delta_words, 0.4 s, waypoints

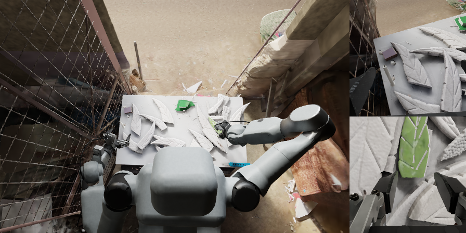R 278 1327 339, 0 95 30, 67 -22 71, 49. L -301 1172 301, 26 58 77, 95 -2 -31, 100. Camera 1389, -1 95 31, 100 1 0

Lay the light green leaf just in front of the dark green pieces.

R right 5 down 1 near 4 cw 1 open 1
